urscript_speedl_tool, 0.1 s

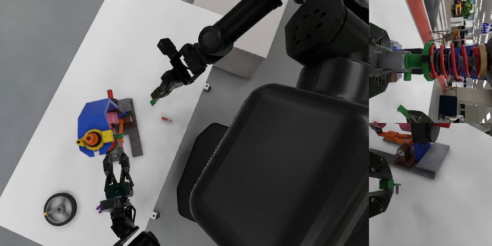R -113 876 257, -56 78 -28, 64 62 45, 16. L -249 826 43, -21 20 96, 98 0 22, 26. Camera 958, 0 98 18, 100 0 0

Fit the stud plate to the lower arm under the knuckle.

speedl(in_tool([-0.061, -0.079, 0.066, 0.57, 0.18, 0.14]), a=5) # right
rq_move(255) # right
speedl(in_tool([0.000, 0.000, 0.000, 0.00, 0.00, 0.00]), a=5) # left
rq_move(255) # left
